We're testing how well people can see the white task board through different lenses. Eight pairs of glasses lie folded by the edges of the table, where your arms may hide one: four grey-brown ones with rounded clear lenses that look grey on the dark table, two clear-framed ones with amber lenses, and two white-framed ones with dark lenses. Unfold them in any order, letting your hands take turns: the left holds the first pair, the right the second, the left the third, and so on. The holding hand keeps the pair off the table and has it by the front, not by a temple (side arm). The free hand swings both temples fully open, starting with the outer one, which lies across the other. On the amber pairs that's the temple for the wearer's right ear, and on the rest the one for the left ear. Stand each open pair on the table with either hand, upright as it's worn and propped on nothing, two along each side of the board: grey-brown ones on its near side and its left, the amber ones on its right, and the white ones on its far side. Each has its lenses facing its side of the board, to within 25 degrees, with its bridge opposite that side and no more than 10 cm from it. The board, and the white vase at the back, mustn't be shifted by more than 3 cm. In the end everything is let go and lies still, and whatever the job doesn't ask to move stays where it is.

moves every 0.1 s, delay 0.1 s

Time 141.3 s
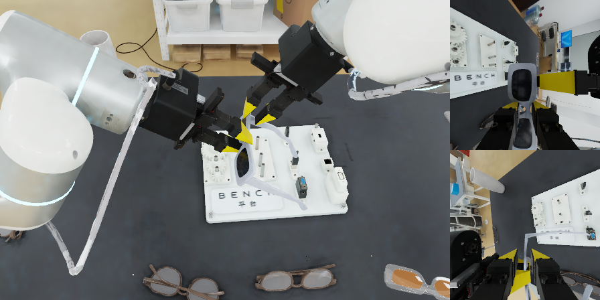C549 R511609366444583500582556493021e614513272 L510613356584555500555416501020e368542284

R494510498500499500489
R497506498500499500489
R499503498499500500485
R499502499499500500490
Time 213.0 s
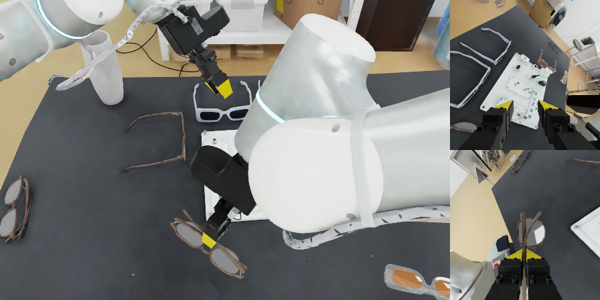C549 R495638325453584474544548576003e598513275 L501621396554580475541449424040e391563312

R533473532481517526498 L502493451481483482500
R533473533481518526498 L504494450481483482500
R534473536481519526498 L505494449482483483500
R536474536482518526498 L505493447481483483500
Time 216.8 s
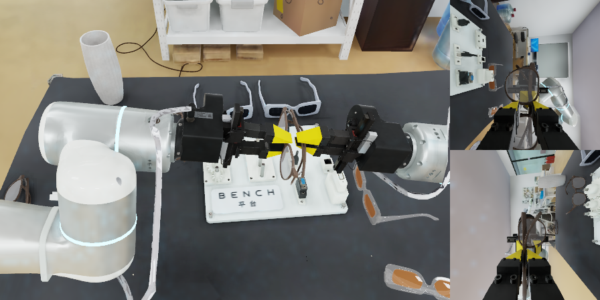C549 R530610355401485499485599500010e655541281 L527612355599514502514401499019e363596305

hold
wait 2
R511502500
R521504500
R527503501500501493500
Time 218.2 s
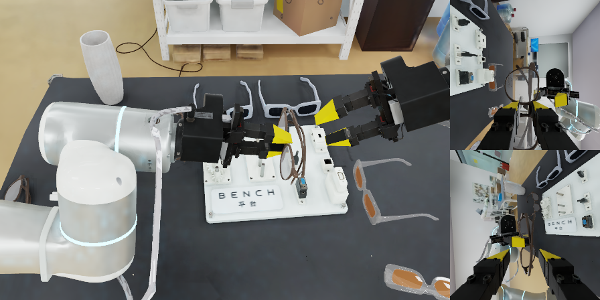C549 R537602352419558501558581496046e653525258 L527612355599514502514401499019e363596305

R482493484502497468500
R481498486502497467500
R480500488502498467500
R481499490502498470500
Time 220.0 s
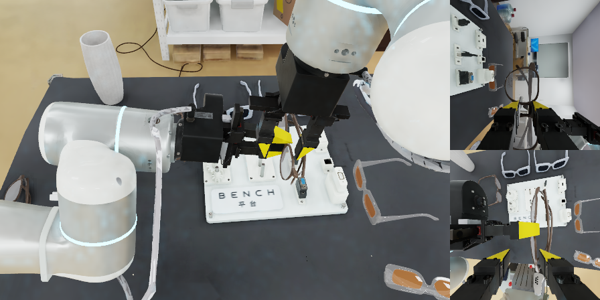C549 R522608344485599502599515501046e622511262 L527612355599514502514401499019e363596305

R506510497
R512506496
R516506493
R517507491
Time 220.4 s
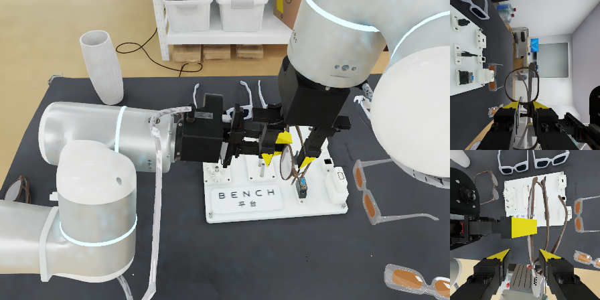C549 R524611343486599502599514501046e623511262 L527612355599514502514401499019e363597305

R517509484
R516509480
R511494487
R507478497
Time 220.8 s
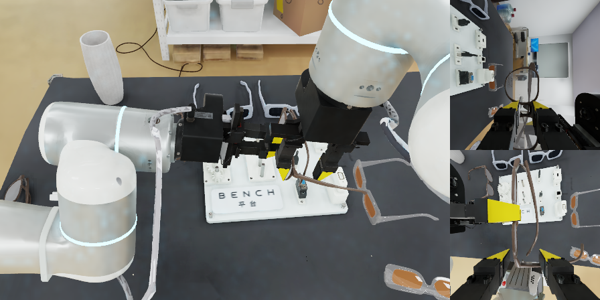C549 R530613338486599501599514500046e629512259 L527612355599514502514401499019e363597305

R500470517 L499501502
R495468532 L499501501
R492478553
R491488567
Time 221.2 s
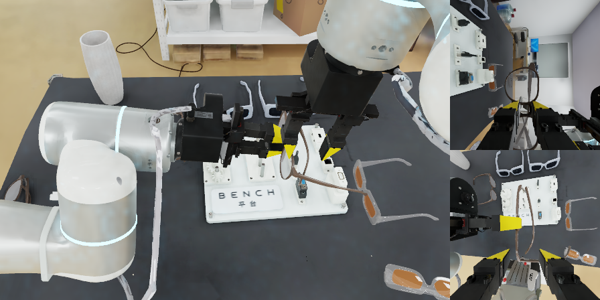C549 R530603345486599501599514502046e628512260 L527612356599514502514401499019e363597305

R492497560
R492500547
R494500524
R498501510
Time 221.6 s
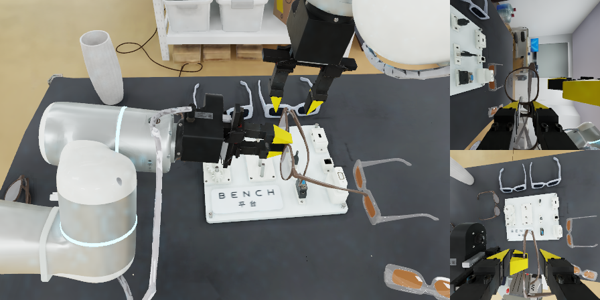C549 R527601364486599501599514501046e617512269 L527612355599514502514401499019e363597305

hold
hold
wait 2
R492507494500499499500
R484513489502499499500
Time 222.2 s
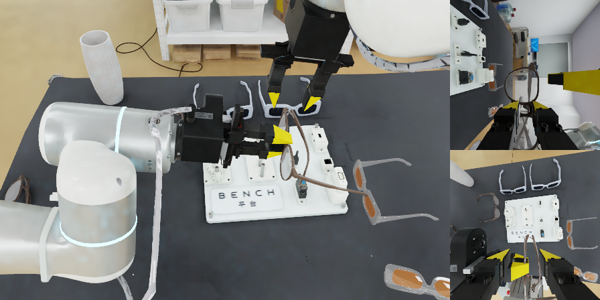C549 R526602366486599502599514501046e614512270 L527612355599514502514401499019e363597305

R484519489
R490521492
R496518497
R499516499
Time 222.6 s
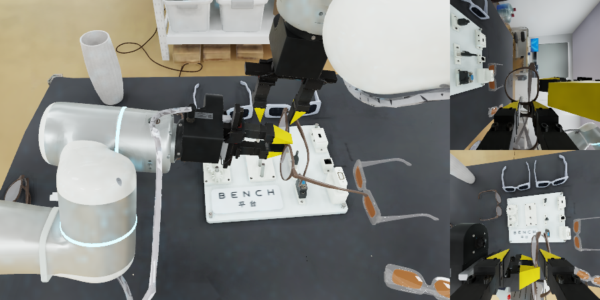C549 R521608363486599503599514502047e612512271 L527612355599514502514401499019e363597305

R506510500
R512506501
R516505510
R518505519
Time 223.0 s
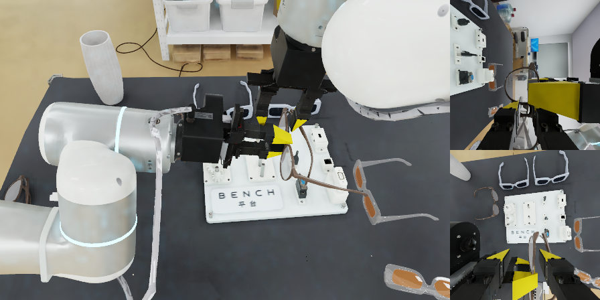C549 R523611363487599503599513502047e612513272 L527612355599514502514401499019e363597305

R518506527
R516506530
R511492517
R507477504
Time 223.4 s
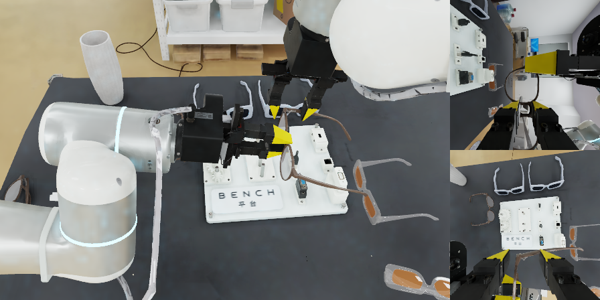C549 R529613372487599502599513502047e613514274 L527612355599514502514401499019e363597305

R499469493
R494470487
R489479482
R486486483
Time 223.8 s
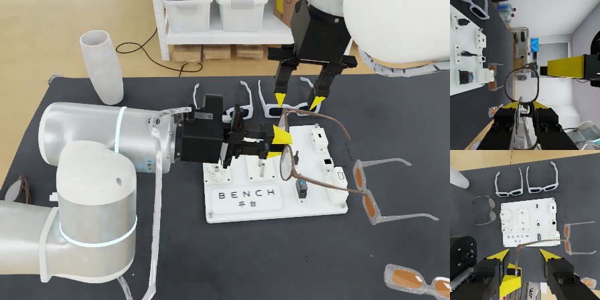C549 R530604369487599503599513501047e614513271 L527612355599514502514401499019e362597305

R490493489
R496497495
R500499498
hold
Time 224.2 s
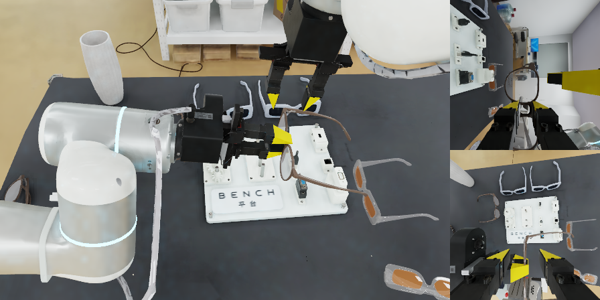C549 R527602366487599503599513502047e615512269 L527612355599514502514401499019e362597305

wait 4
R500507497499503502480
R500515494498505504480
R501520495498504503482
R502522498498502502492
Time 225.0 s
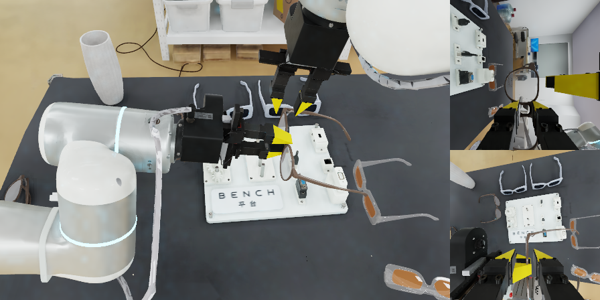C549 R526605364483598503598517497025e616512269 L527612355599514502514401499019e362597305

R500518499
R500517499
R499511500500500499489
R500506500500500499489
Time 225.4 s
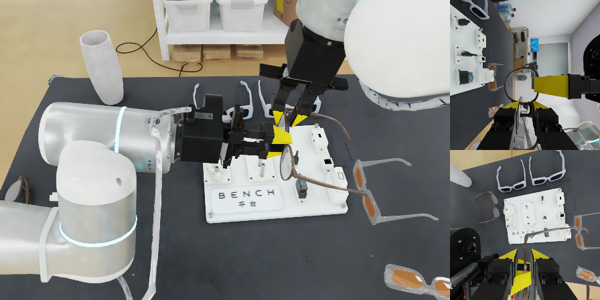C549 R526610364481598502598519496019e616513270 L527612355599514502514401499019e362597305

R500503501500500499484
R500501501500500500490
hold
hold
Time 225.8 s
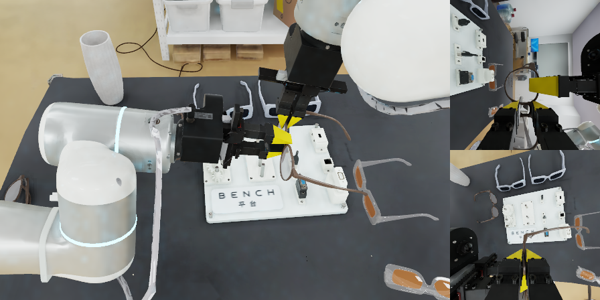C549 R526611364482598502598518496003e615513271 L527612355599514502514401499019e362597305

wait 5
L500500500500500500526
L500500500500500500526
L500500500500500500522
R500498501 L499502500500500500505
hold
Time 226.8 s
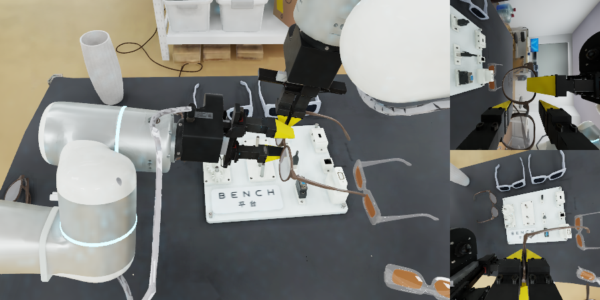C549 R525611364482598502598518496003e615513271 L527612355599514502514401499043e362597305

hold
hold
L488498500
L476496499
R499506497499507499498 L461495502500498503500
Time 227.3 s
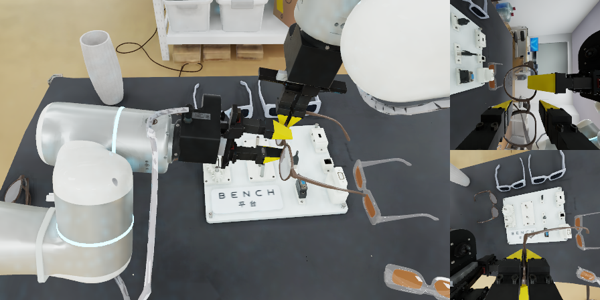C549 R526611364482598502598518496004e615513271 L525612355599514501514401499044e360595303

R497512494498514498498 L453495502501498505500
R495523487497522496498 L443494503503496512500
R493530483496529495498 L436495504503494517500
R493535480495531494498 L432494503505493521500
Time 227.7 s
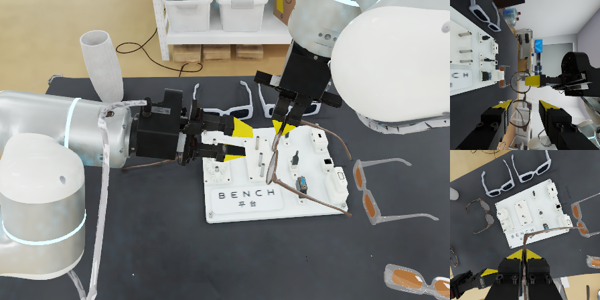C549 R524616362484599504594516469004e611511270 L507610354597523504523403500044e350580289

R494535480494532494498 L430495504505492522500
R494535480494532494498 L428494504505492523500
R493535482495532493498 L428493504505493523500
R493535482495532493498 L427492505505492523500
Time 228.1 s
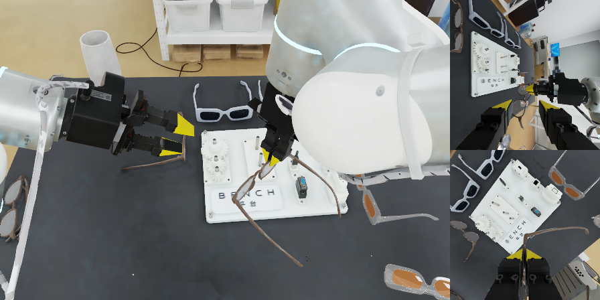C549 R521628355491600501567507426003e597509267 L483608354586549512550413498044e348548264

R493534482495533494498 L426491508505491522500
R494534482496533494498 L434491507505492519500
R494535483496532493498 L441491507504493517500
R495540487496523494498 L457493505503495512500
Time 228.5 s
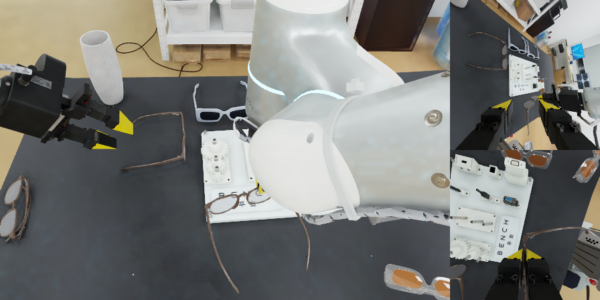C549 R517642347498600496517496402003e578510266 L456607354566572522573432499044e355529240

R497545492498515496498 L468493506503496508500
R500538496499507498498 L483498502501498504500
R503531495 L492498502
R502520497 L497499501
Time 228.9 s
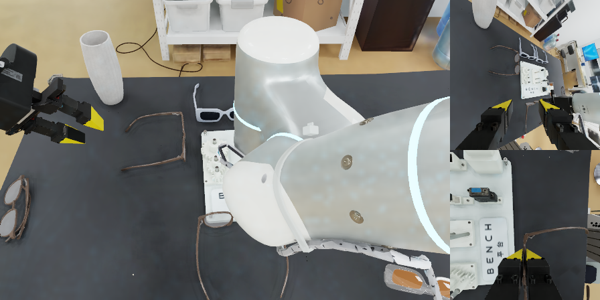C549 R516654346500600495505495400003e567513267 L448605355561575525578437500044e358525233

R502515497 L498499501
R501509498
R501505498
R500503498
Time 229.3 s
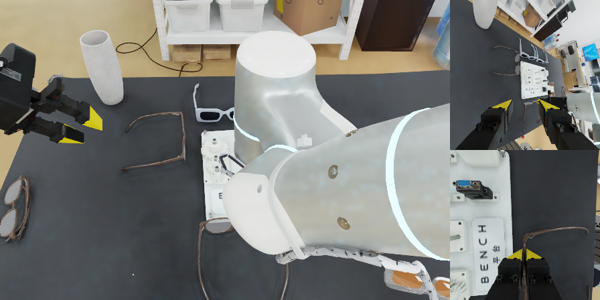C549 R516658346500600494505494400003e565515269 L448605356561575525578437500044e358524232

R500502498
R500502498
R500502498
R500502499
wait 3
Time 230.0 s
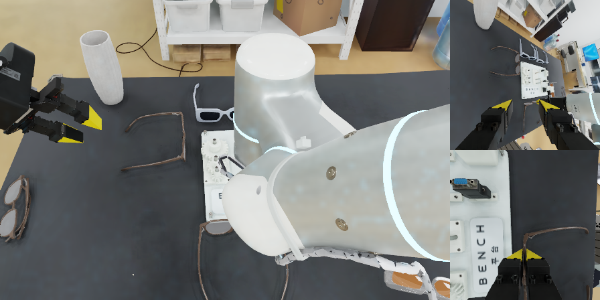C549 R516659345500600494505494400003e565515270 L448605356560575526578437500044e358524232

hold
R500500500500501500518
R500500500500501500518
R500500500500500500513
hold
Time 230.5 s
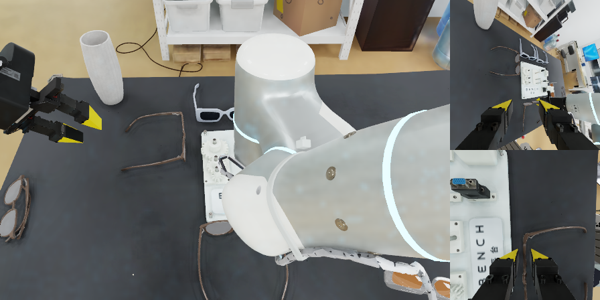C549 R516659345500600494504494400019e565515270 L448605356560575526578437500044e358524232

hold
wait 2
R500487501
R500474502
R505466502501492502533
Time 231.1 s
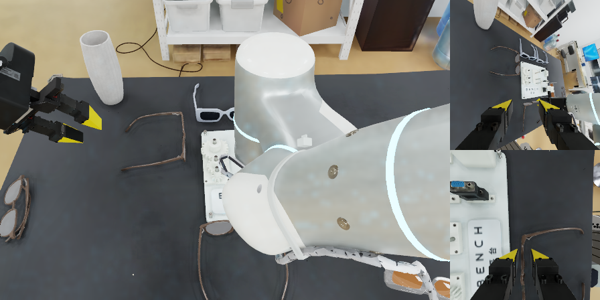C549 R517657344501600493504493400020e567514269 L448605356560575526578437500044e358524232

R511467501502485503533
R524481493501477504520
R533492488500470504500
R538499484499469504500
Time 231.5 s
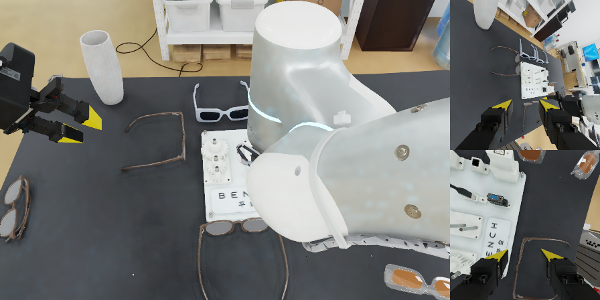C549 R522647344499600496533496406052e579509265 L448605356560575526578437500044e358524232

R538500484500469505500
R538499485500468505500
R539499484499469504500
R537499485499469505500
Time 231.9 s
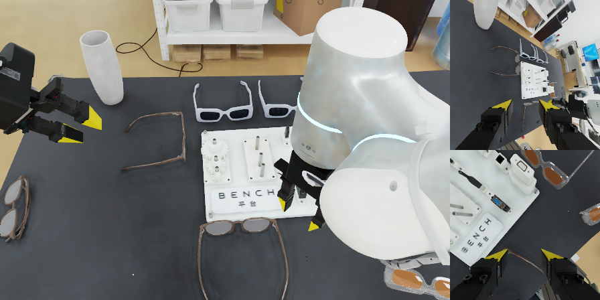C549 R536646339497600496575500434052e599508265 L448605356560575526578437500044e358524232

R537499485500469505500
R538499485500469505500
R537499484499469505500
R536499485499469505500
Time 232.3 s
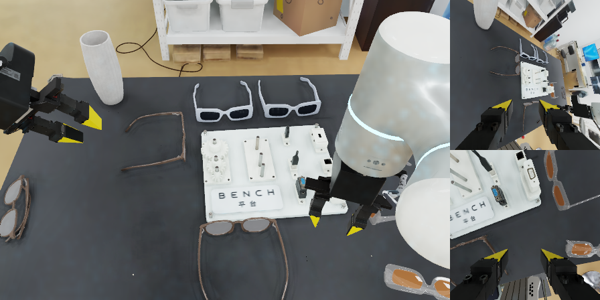C549 R550646334494600494597505478052e621510262 L448605356560575526578437500044e358524232

R536498487500469505500
R536498486500470506500
R535498486500470506500
R535498487500469505500
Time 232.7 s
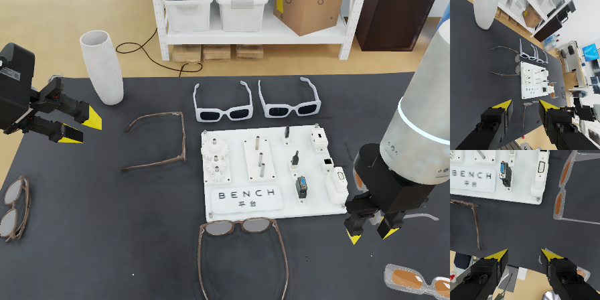C549 R564645329492599491596510527052e641516257 L448605356560575526578437500044e358524232

R535498487500469505500
R534497488501469506500
R534497488501469506500
R534497488501470505500
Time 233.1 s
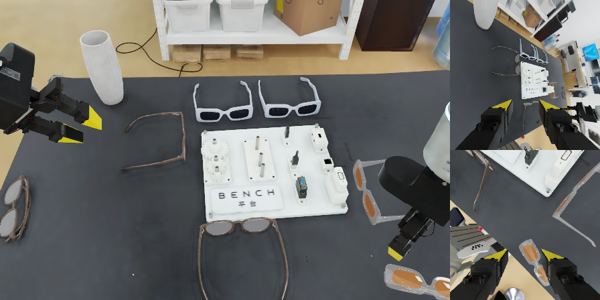C549 R579645323492599486565516574052e659526247 L448605356560575526578437500044e358524232

R534497488501470505500
R528508488500473505500
R523519487500477504500
R515526487500488502500
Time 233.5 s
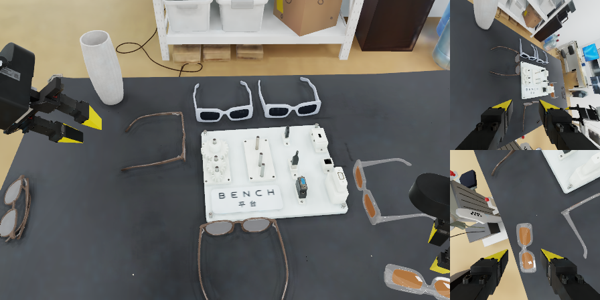C549 R589646319492599485532517593052e668532240 L448605356560575526578437500044e358524232

R506526489499497501500
R503517492
R502508495
R501502499
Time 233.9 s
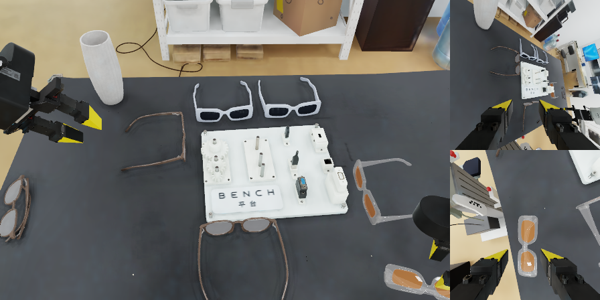C549 R592653316492598484525518595052e669533240 L448605356560575526578437500044e358524232

hold
hold
R500512499
R499522498499501500500
R501527492
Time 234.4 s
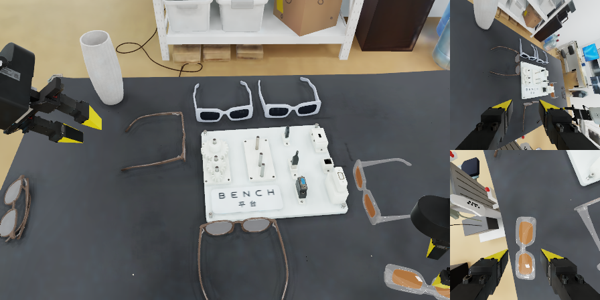C549 R591655317491598485525517595052e668532241 L448605356560575526578437500044e358524232

R502525492
R501520493
R501517494
R501514495
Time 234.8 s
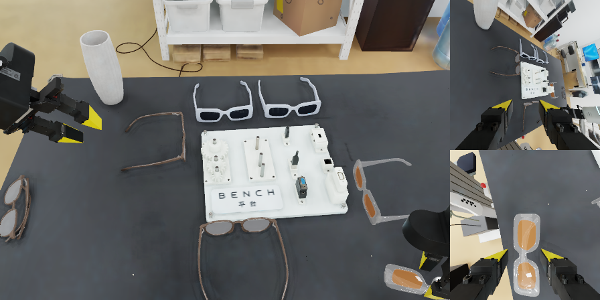C549 R591664316491598484525518595052e664530248 L448605356560575526578437500044e358524232

R501512496
R500507497499501500460
R500503498500500500460
R500500499500500500462
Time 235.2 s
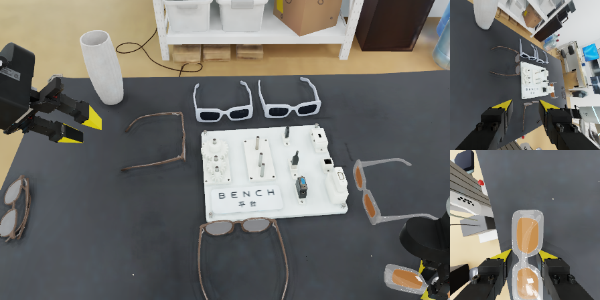C549 R591667315491598483526519595022e663529250 L448605356560575526578437500044e358524232

R500500500500500500479
R500500500500501500479
R500500500500501500479
hold
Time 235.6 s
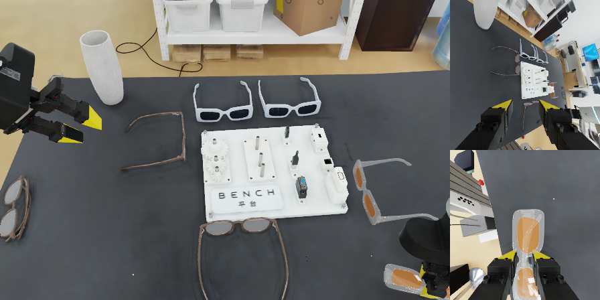C549 R591667314491598483526519595022e663530249 L448605356560575526578437500044e358524232

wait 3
R500486500 L504499499504506502500
R499473501 L507498498508512504500
R489460509501501503490 L513495496513520505500
R482454513500502504490 L517492495517525507500
